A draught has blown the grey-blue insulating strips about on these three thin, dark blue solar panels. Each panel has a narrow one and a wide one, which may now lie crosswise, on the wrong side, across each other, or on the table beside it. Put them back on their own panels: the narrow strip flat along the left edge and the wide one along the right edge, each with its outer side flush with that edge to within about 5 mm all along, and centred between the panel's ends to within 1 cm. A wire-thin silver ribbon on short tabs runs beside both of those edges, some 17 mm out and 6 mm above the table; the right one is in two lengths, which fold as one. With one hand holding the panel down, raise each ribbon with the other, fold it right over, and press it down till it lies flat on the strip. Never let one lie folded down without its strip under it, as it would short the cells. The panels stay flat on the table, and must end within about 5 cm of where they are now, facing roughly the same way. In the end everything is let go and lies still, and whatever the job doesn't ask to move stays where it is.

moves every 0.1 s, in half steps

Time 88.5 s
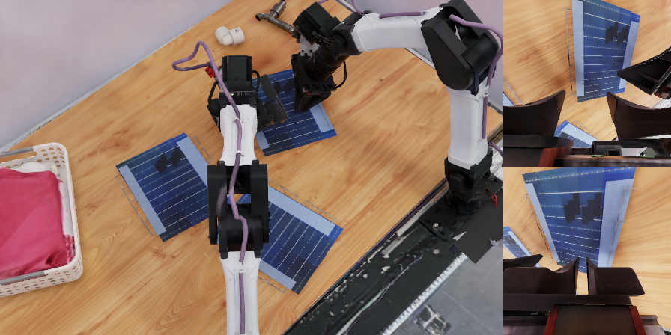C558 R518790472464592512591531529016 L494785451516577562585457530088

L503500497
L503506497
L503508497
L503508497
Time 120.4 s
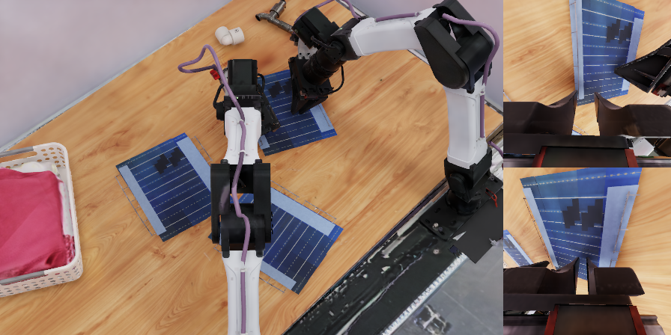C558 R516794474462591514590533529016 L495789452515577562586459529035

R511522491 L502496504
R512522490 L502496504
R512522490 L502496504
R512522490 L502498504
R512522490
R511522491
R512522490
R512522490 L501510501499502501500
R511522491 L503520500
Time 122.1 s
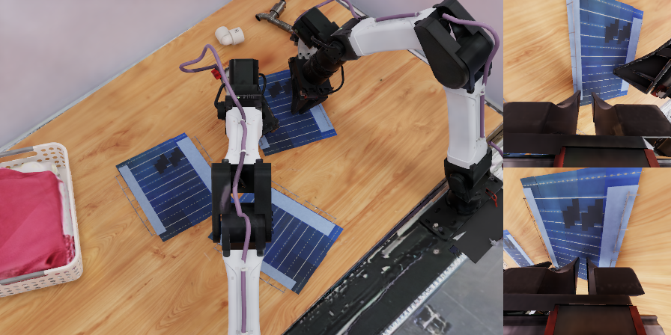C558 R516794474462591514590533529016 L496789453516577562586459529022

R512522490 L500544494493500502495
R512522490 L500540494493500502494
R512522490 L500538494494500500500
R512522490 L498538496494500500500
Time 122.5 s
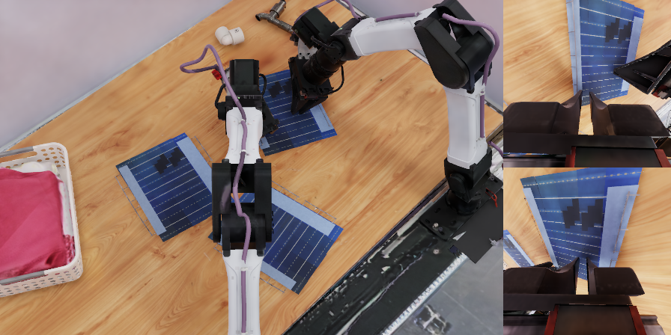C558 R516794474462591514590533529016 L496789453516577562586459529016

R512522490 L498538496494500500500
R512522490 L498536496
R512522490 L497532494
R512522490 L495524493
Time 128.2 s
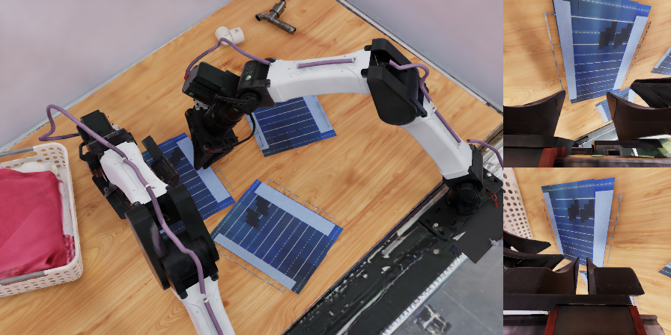C558 R462783428452588501578542547016 L440784407514590541577464553088

R466504472 L473462491513504498500
R476494481 L482462502514504496500
R485494492 L491468510514504496500
R493496499500502500500 L499472516514504496500
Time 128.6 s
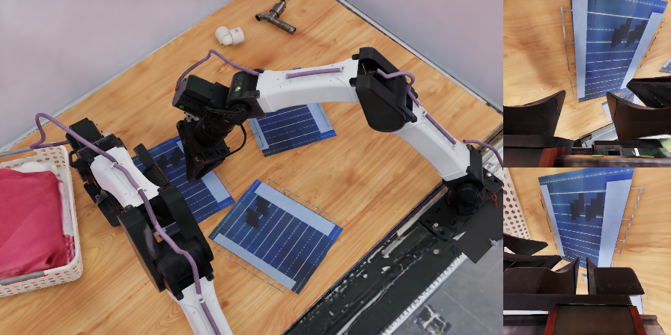C558 R459786425453588499578542547016 L437786404514591539577465553088

R496500504 L502472518515504495500
R496504504 L504470520515502495500
R496504504500502500500 L501470523517502496500
R495504506 L500470524518500498500
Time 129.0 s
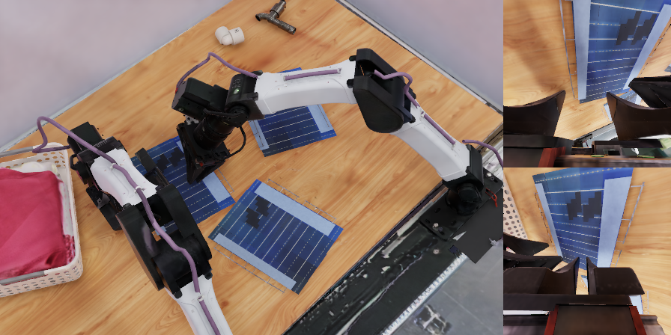C558 R459788425454589499579541547016 L438789403516591537577465553088

R495508506 L497470527518500498500
R495506506 L496466529520500499500
R496498504 L494462533520500499500
R497494506 L494462533520500499500
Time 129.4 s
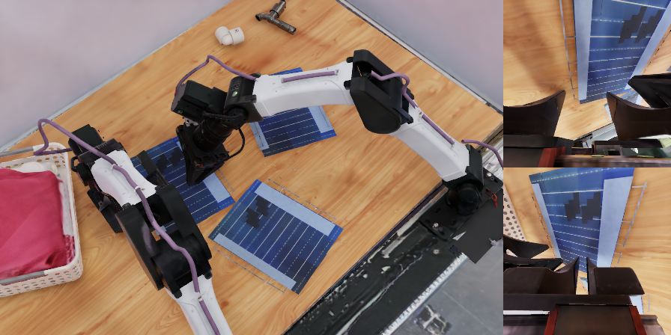C558 R459790425454589499579541547016 L438790402516592536577465554088

R499494504 L494462533520500499500
R499494504 L494462533520500499500
R502494504 L494462533520500499500
R502494504 L494462533520500499500
R502496504 L494462533520500499500
R499492504 L494462533520500499500
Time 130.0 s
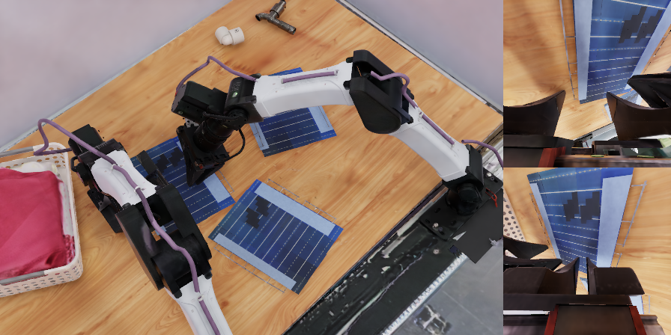C558 R459790425455589499579541546016 L438790402516592536577465554088

R499490504 L494462533520500499500
R499490504 L494462533520500499500
R497490503 L494460533520500499500
R497492503 L494462533520500499500
R499492501 L494462533520500499500
R500500500 L500500500500500500500
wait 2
R500496500
R499494501
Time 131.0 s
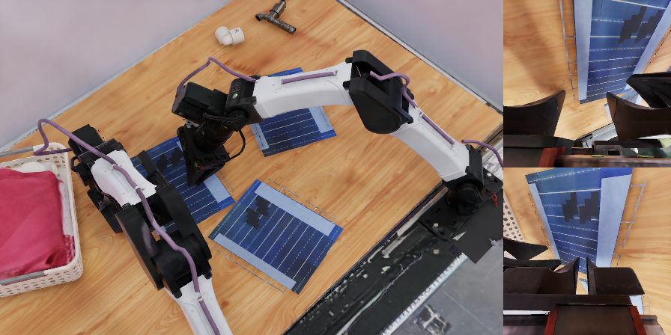C558 R459791425455589499579541546016 L438790402516592536577465554088

R500494500
R500494500
R500494500
R500494500
R500492500
R499492501
R499492501
R499492501
R499492499
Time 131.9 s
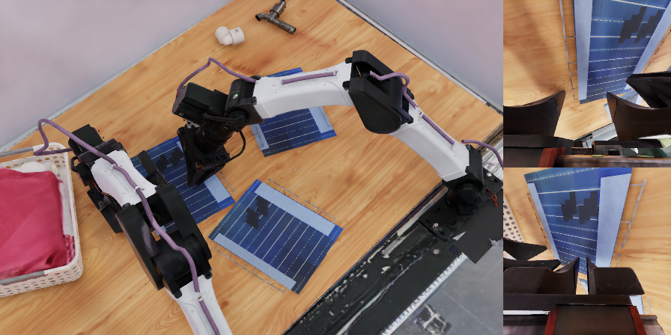C558 R459791425455589499579541546016 L438790402516592536577465554088

R499492499
R500496500
hold
hold
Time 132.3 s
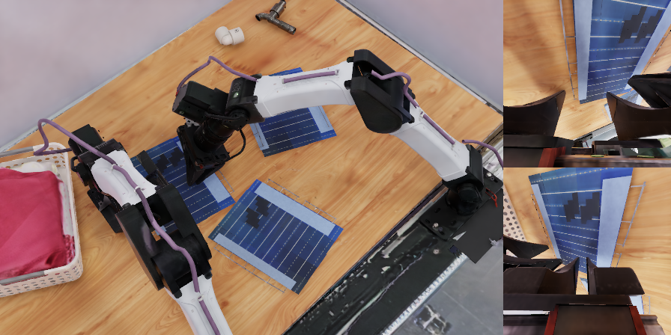C558 R459790425454589500579541546016 L438790402516592536577465554088

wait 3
R497510500500498497500
R494516500498498496500 L501498501
R494522500 L503498503501500499500
R496530499 L504498504
R497540497500498494500 L505496507504500496500
R498548496500496494500 L506496508506500497500
R500556497500498494500 L504496514507500495495
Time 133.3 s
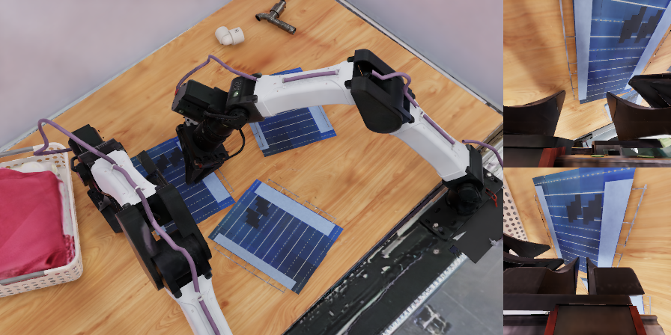C558 R458789425453588500578542546016 L438790402516592536577465554087

R500564500500498494500 L504496517510502495495
R503564500498498493500 L500496524513502498494
R504562498498498490500 L500494530515502498500
R504558498498498490500 L496492537518502501495
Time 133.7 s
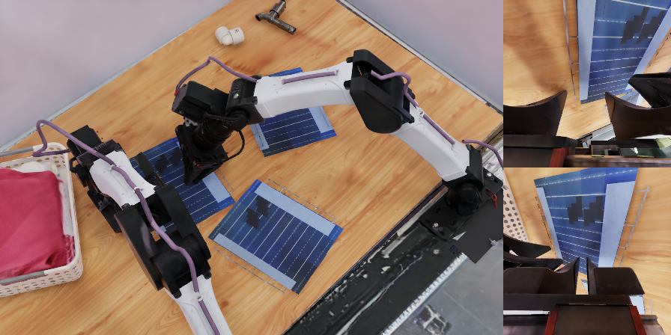C558 R457790425452588500578543546016 L438790402516592536577465554081

R506556497498498490500 L492492541521502500500
R506554497498498490500 L490488547524502503493
R506552497498498490500 L487486553526502504495
R506548497500498492500 L487486550526502504500
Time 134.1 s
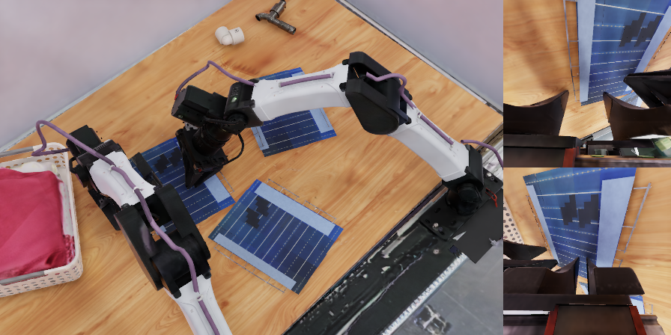C558 R458794425453588499578542546016 L437790403516591538577465553073

R503526497 L485484552526502504495
R503522500 L484480556529504507500
R504522501 L484480556529504507500
R504522501 L484478553527504506494
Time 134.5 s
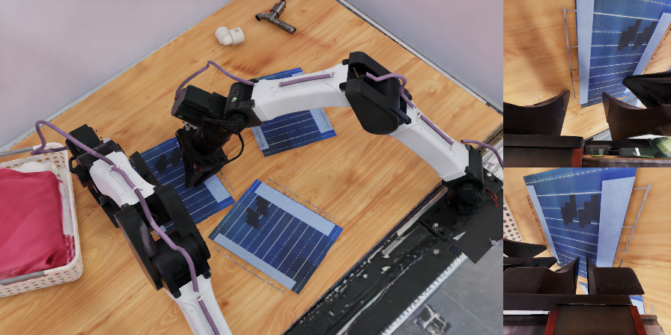C558 R458794425453588499578542546016 L436790404515590540577464552068

R504522501 L483476555529504507495
R503522500 L483474555529504507491
R504522501 L488474546524502506495
R504520501 L491474540522502506500
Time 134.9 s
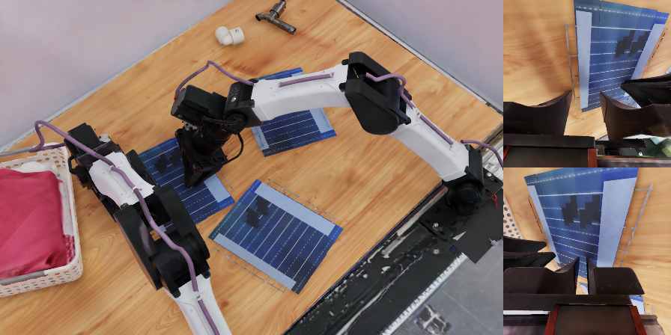C558 R457793425453588499578542546016 L434791407513589544578463551059

R506520500 L495474536520502505500
R508520500500498494500 L495472536520502505500
R508520500500498494500 L495472536519502503500
R511520499500498494500 L495474536519502503500
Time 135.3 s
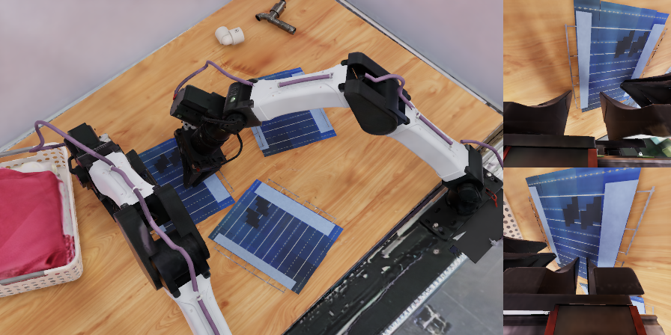C558 R457794425453588499578542546016 L434791407513589544578463551059

R510518498500498494500 L495474536519502503500
R510520498500498494500 L495474536519502503500
R510518498500498494500 L495474536519502503500
R510518498500498494500 L495474536519502503500
R510518498500498494500 L497474530517502502500
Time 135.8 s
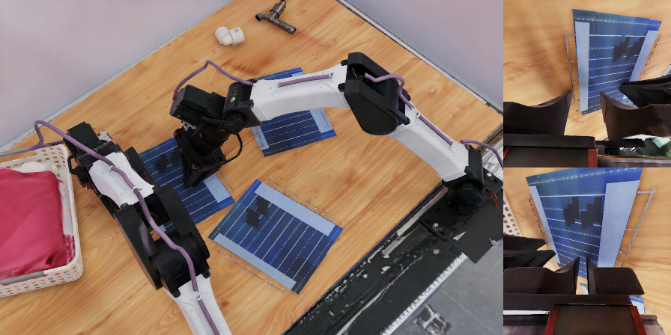C558 R457794425453588499578542547016 L433790410512587548579462549059

R510518498500500494500 L501476520513502501500
R510518498498500493500 L505478510508502500500
R510518498498500493500 L506482503
R510518498498500493500 L504484498
